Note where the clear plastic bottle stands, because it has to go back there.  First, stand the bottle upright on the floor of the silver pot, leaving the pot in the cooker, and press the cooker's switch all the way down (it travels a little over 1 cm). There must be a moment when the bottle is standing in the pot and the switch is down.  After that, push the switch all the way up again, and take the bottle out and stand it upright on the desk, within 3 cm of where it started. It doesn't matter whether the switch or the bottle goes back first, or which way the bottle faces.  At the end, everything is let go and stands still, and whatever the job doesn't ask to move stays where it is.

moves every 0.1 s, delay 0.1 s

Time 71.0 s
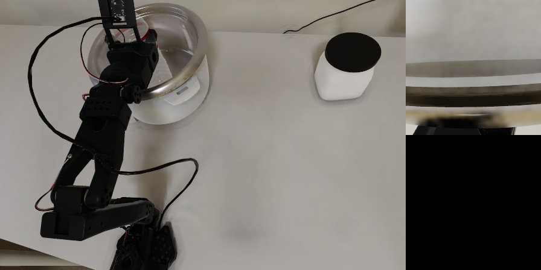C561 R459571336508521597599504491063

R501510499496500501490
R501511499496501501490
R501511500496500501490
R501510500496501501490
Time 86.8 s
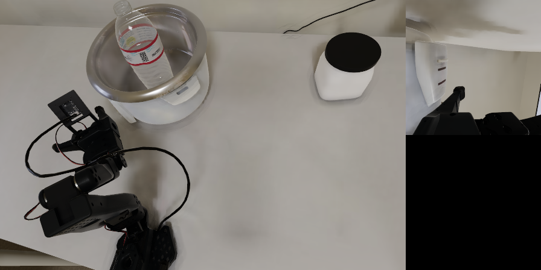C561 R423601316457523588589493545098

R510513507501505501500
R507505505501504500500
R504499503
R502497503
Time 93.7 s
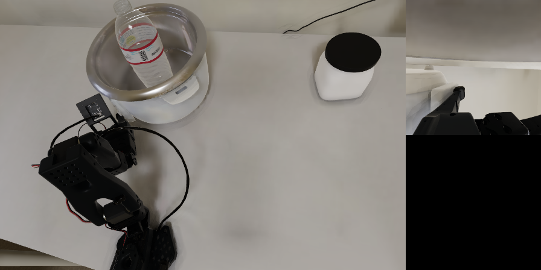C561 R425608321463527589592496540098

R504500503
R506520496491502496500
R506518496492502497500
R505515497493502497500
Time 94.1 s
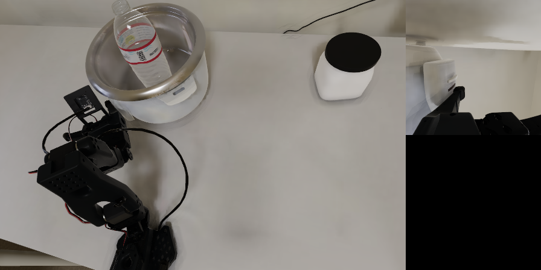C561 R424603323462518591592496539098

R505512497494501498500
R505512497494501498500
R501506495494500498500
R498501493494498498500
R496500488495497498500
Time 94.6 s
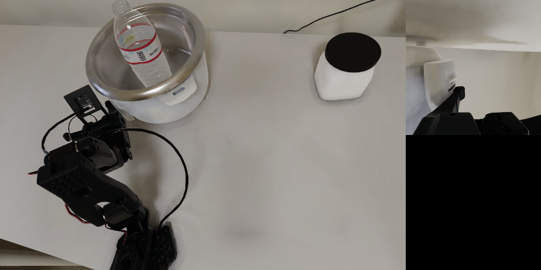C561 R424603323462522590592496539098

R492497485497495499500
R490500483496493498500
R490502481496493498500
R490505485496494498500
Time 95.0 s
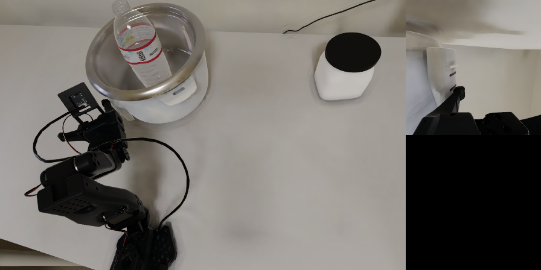C561 R424598320460519590591496541098

R492509490495495498500
R493510492495496498500
R493508492496496498500
R493508492496496498500
R493508492496496498500
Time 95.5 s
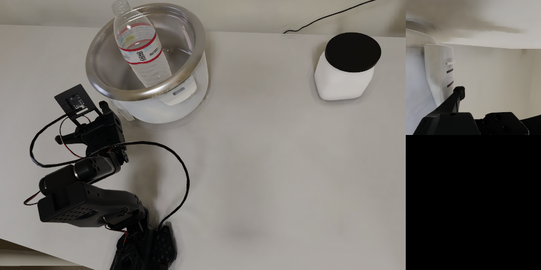C561 R423599319459521589590496543098

R496506495497498499500
R497504497
R498502498
R499502498
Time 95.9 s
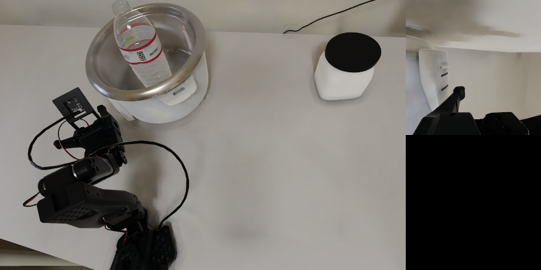C561 R422600318457523587589496544098

hold
hold
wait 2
R500490498501500500500
R501480496
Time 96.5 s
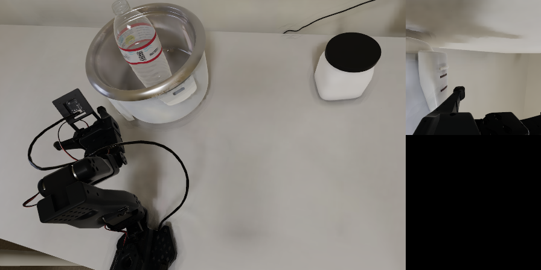C561 R422599317457524587589497545098

R501469494502499501500
R501462493503499500500
R508456492504501501500
R514451492506503501500
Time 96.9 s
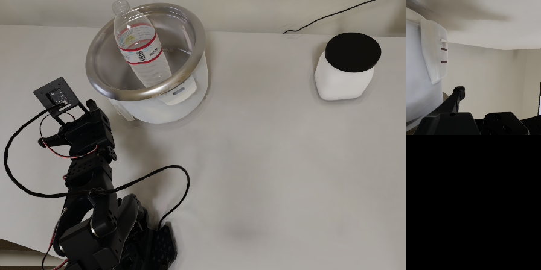C561 R423586313456524586589496546098

R532456495505513502500
R549460500504522504500
R557470506502528505500
R561477509501531505500
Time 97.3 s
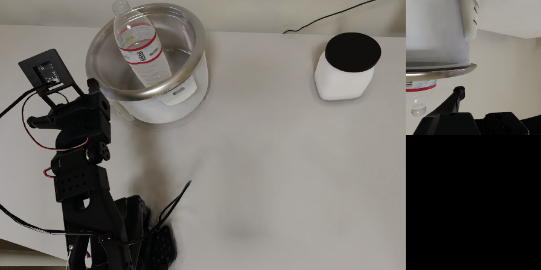C561 R441571314481520596598497520098

R556485510499529504500
R551490511498525504500
R537494510499518504500
R525496507500511503500
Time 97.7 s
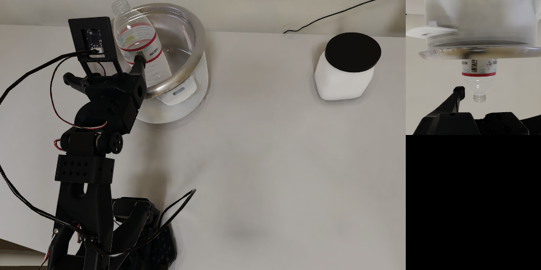C561 R461567318514523596599503485098

R513496504501506501500
R505495501
R502497500
R502497500
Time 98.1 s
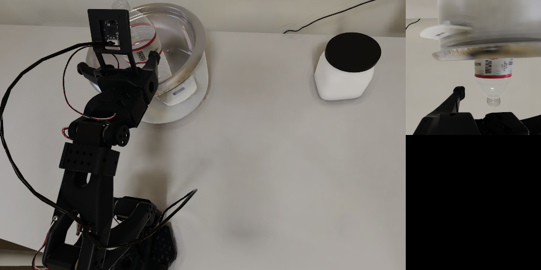C561 R464567319518524595598503481098

R502497500
R502497500
R502497500
hold
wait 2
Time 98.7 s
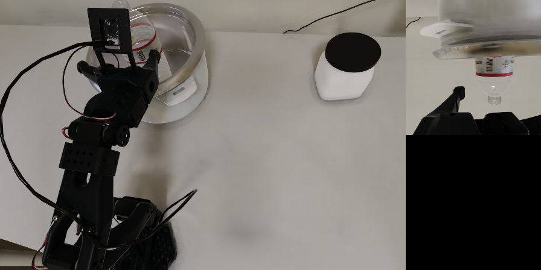C561 R464566319519523596598504480098

hold
R499502508500499500500
R498505516499498500500
R496508523499497500500
R495507527500496500500
R495507525499497500495
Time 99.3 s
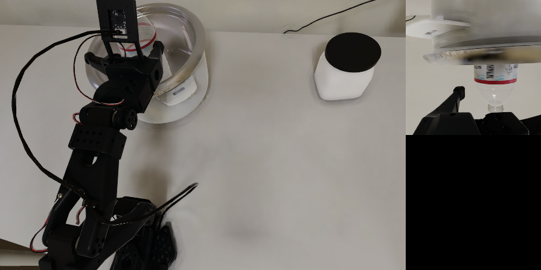C561 R464569328516523596598504482098

R497504522500497500494
R495503519500497500487
R492502516500496500490
R490502512500496500486
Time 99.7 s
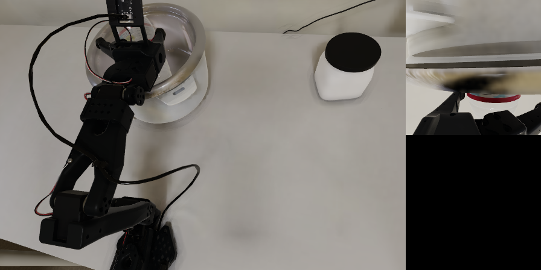C561 R463570335514523596599504485088

R490502509500496500490
R493501505500497500460
R495501502500498500462
R497501501499499500470
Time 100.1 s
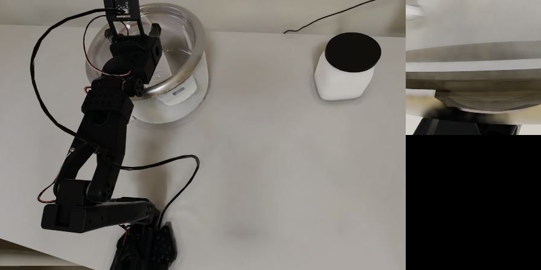C561 R461570338510522597599504489065

R499501500499499500475
R499501500499500500476
R498501500499499500476
R499501500500500500477
R499490500501500500490
R499479500501499499490
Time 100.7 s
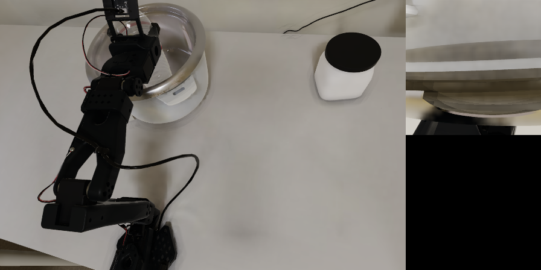C561 R461570339510523597599504489063

R499471500504500499490
R499465500507500499490
R499472499507500499490
R499484498506500499490
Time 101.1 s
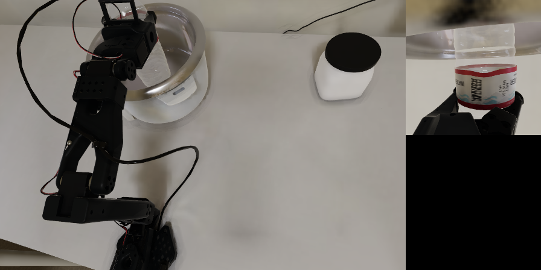C561 R461564339510526596599504489063

R499490498504500499490
R499490498504500500490
R499491498504500500490
R499490498504500499490
R499491498504500499490
R499492499503500500490
R500494499
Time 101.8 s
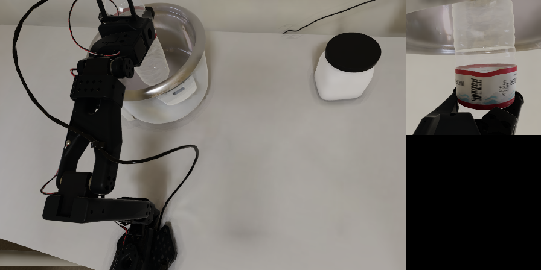C561 R461563339510524597599504489063

R500496499
hold
hold
hold
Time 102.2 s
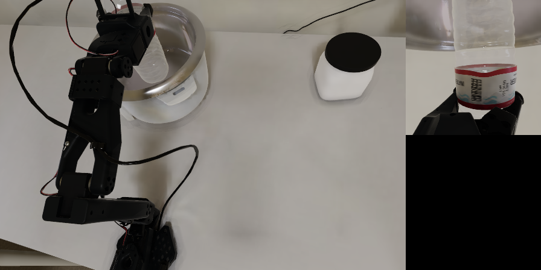C561 R460562339510523597599504489063

hold
R497492498501499500490
R494485497501498500490
R489473494503496500490
R486466491504495500490
R478462488506492501490
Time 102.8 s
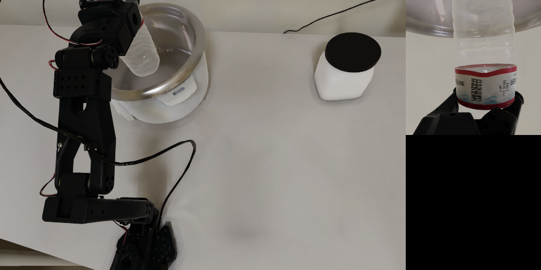C561 R456550336505517598600504494063

R473461486507490501490
R462471483505485502490
R455482481503482503490
R449501485497479504490
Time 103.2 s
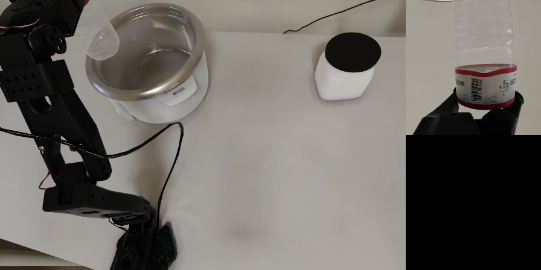C561 R443537329487508599599505512063

R448511487494479504490
R454527494492482500490
R461537500492486497490
R472549505492491494490
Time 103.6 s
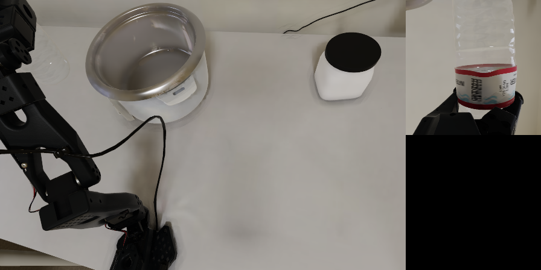C561 R421544324458514589591510541063

R480554506495494492490
R487555504497496494490
R488558502498496496490
R491556500498497497490
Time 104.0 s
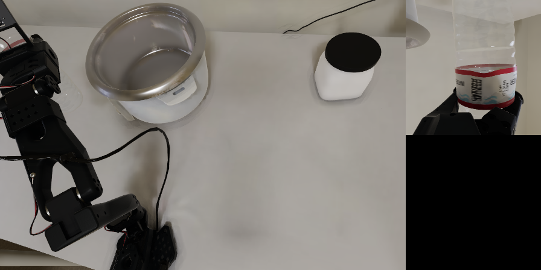C561 R414565325452520585587506548062

R494554499497498498490
R497544498497499499490
R499538498495500498490
R500528498496500498490
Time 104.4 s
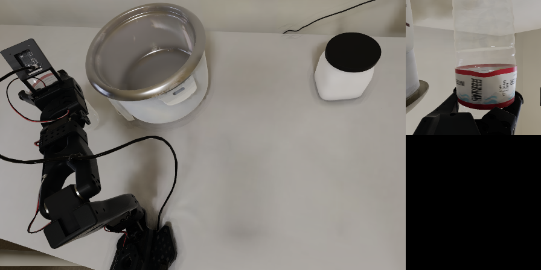C561 R413580324450521584587506549062

R501521498497500498490
R501518498497500498490
R501517498497500498490
R501512499497500498490
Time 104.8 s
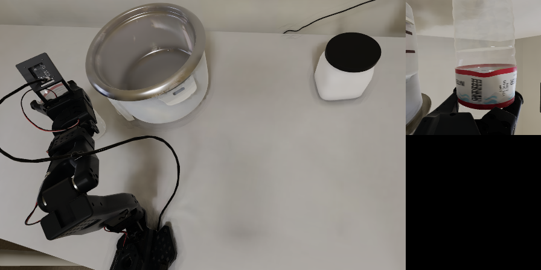C561 R413586323451522584587506549062

R501510499497500498490
R501510499497500498490
R501509499497500498490
R501510499497500498490
R501510499497500498490
R500509499497500499490
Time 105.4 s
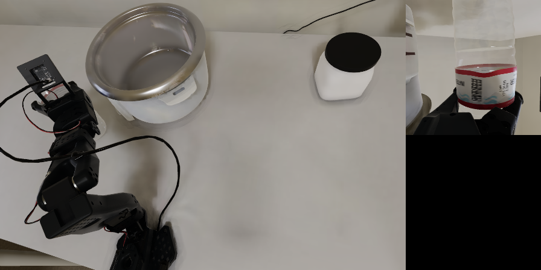C561 R413586323450521584587506550062

R501507499497500499490
R501505499
R500504500
R500504500
R500503500
R500503500
R500502500
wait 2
R500501500500500499519
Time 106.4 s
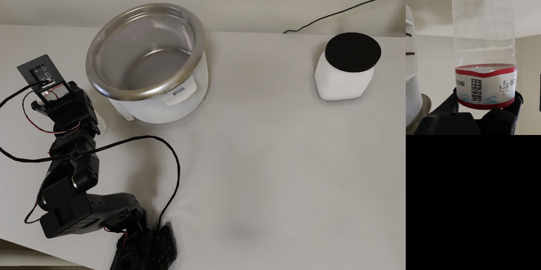C561 R413586323450521584587506550062

R500501500500500500519
R500501500500500500515
hold
hold
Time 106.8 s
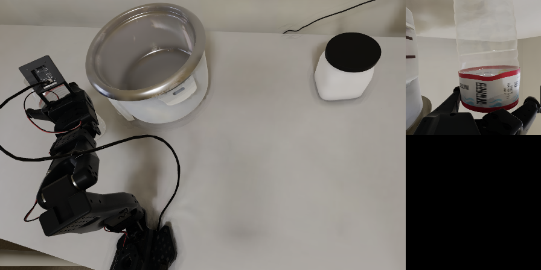C561 R413587323451522584587506549080

hold
hold
R506498499500502500519
R512497499500504500519
R516495490500504500513
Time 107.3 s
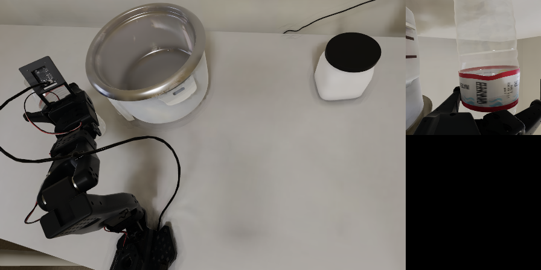C561 R414587323451522584587506549091

R520493481500503500500
R520492476500503501500
R520493475500503501500
R519493476
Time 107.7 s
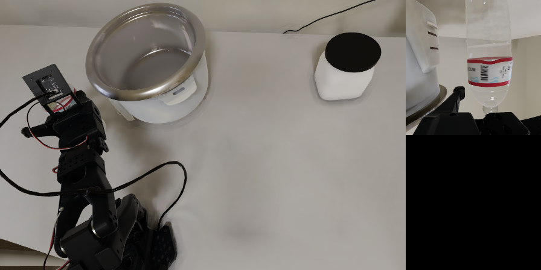C561 R423584313454522586589506545098

R518492477501503500500
R515494481
R513494485500502500500
R508496492
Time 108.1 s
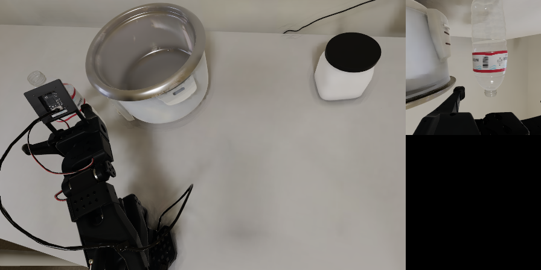C561 R429582304457524587590506543098

R503496498
R501498500
R501498501
R501498501
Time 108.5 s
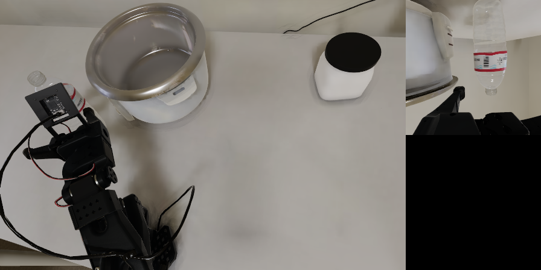C561 R429582304457523587590506543099

R501498500
hold
hold
hold
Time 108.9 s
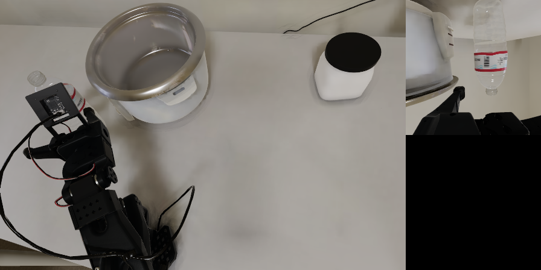C561 R429582304458523587590506542099

hold
hold
hold
hold
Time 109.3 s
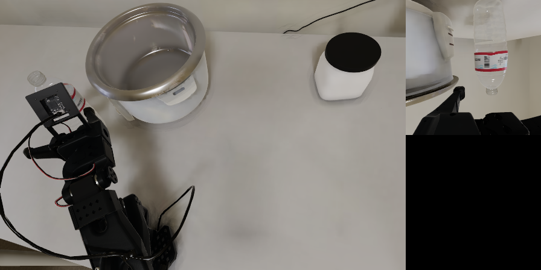C561 R429581304458523588590506542099

hold
hold
hold
hold
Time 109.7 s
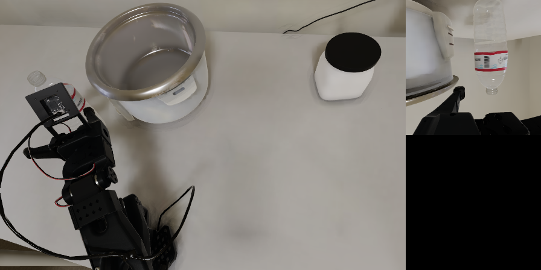C561 R429581304458523588590506542099

done
